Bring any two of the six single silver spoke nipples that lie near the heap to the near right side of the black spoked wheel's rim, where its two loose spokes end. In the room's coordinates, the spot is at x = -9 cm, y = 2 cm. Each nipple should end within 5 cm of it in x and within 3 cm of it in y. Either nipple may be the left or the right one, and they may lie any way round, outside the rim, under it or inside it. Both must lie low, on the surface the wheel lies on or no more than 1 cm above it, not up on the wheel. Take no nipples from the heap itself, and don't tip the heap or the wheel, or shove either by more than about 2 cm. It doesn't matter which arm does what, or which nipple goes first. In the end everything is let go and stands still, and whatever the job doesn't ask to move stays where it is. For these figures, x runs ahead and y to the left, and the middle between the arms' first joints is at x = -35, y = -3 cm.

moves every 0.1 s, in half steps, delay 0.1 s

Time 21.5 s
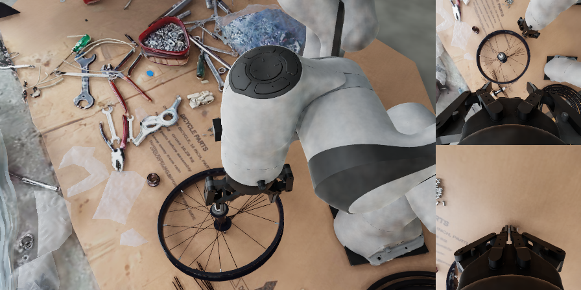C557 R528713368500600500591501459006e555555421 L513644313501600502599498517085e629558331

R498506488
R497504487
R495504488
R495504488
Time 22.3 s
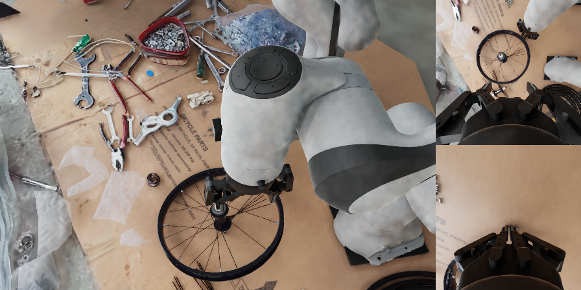C557 R528714366500600500591500459006e552556420 L513644313501600502599498517085e629558331

hold
hold
hold
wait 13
R500496500501502502514
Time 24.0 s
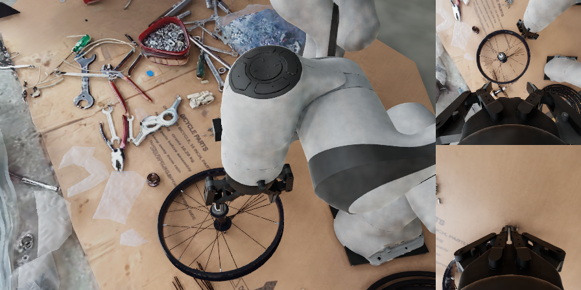C557 R528714367501600500591499459006e552556420 L513644313501600502599498517085e629558331

R500496500500502503509
R500494500498500501509
R500494500500500500507
R505480509
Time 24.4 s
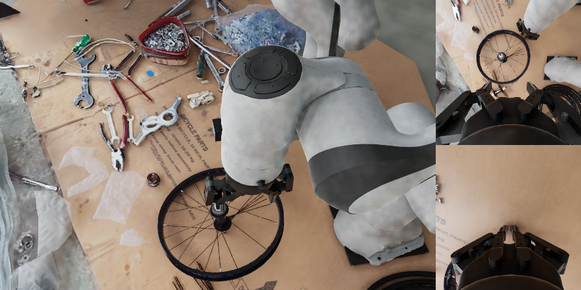C557 R528713366500600500591500459015e554556420 L513644313501600502599498517085e629558331

R511466517
R516442528
R515426540
R513408547499494506540e713478557
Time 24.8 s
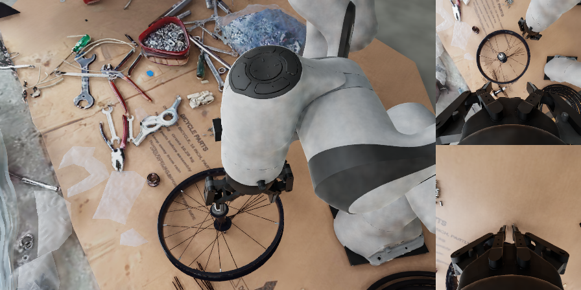C557 R531708367503600500590497456015e565554423 L513644313501600502599498517085e629558331

R512394549499492508540
R507416536499492508540
R500444528498494510540
R495474522498494507534
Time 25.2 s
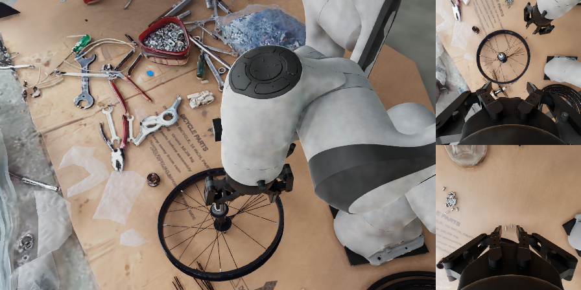C557 R533695370500600501590500457045e587552429 L513644313501600502599498517085e629558331

R495496519498496501525
R497504515497496497516
R499506511499496496507
R498504507
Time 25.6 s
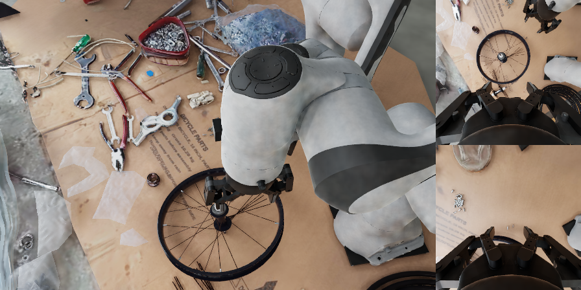C557 R532694373499600501590501457070e592552432 L513644313501600502599498517085e629558331

hold
hold
hold
hold
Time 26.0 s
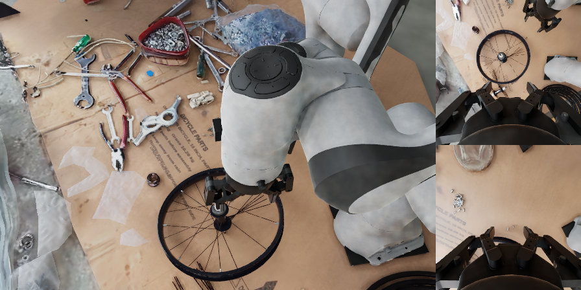C557 R532695373500600500591500459070e592552432 L513644313501600502599498517085e629558331

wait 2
R502502496
R502502496
R502502496
hold
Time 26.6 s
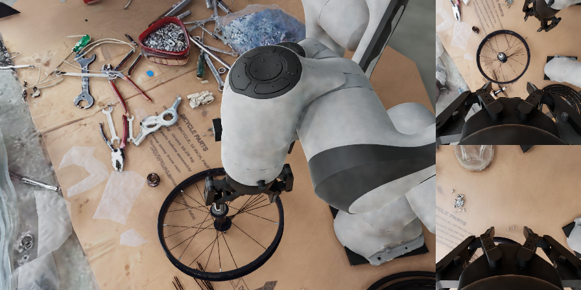C557 R532695373500600501591500459070e592552432 L513644313501600502599498517085e629558331

hold
hold
hold
hold
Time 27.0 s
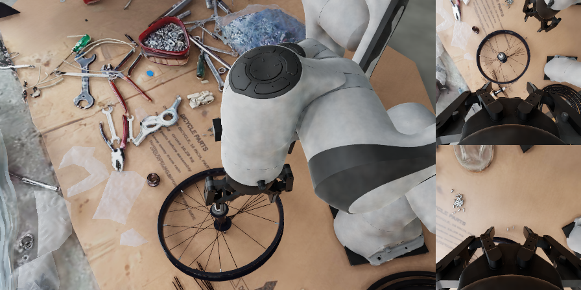C557 R532695373500600501591500459070e592552431 L513644313501600502599498517085e629558331

hold
hold
hold
hold
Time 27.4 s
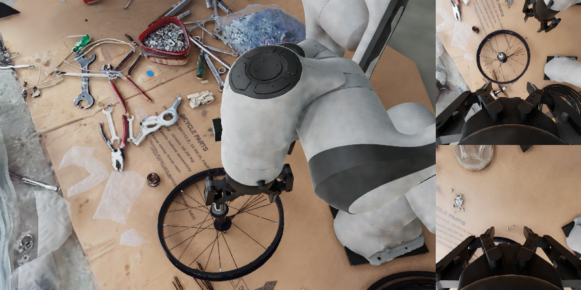C557 R532695373500600500591500459070e592552431 L513644313501600502599498517085e629558331

done
